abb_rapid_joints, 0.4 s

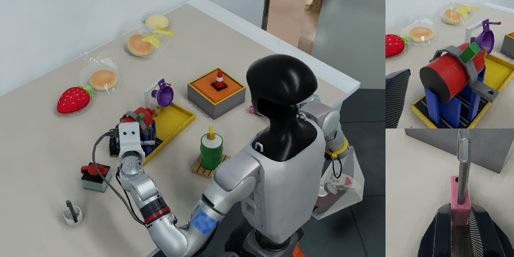R joints 1 -29 -30 4 9 12 65, 274 -262 13, 77 50 -40, 54 -84 -1, 13. L joints -8 51 21 -22 -53 34 -30, 330 184 186, 77 -62 -11, -62 -78 2, 81. Camera -424 649 1089, 52 -47 -72, -67 -74 0
T_ROB_R: MoveAbsJ [1.3,-29.1,-30.1,4.0,9.5,11.7,64.9], vmax, fine, tool0;
T_ROB_R: g_MoveTo 12.8;
T_ROB_L: MoveAbsJ [-7.5,50.8,21.0,-21.5,-53.4,33.7,-30.0], vmax, fine, tool0;
T_ROB_L: g_MoveTo 81.4;

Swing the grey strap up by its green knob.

T_ROB_R: MoveAbsJ [1.3,-29.1,-30.3,4.4,9.8,11.7,65.2], vmax, fine, tool0;
T_ROB_R: g_MoveTo 46.4;
T_ROB_L: MoveAbsJ [-24.5,50.0,7.2,-21.6,-55.0,51.2,-7.4], vmax, fine, tool0;
T_ROB_L: g_MoveTo 82.5;
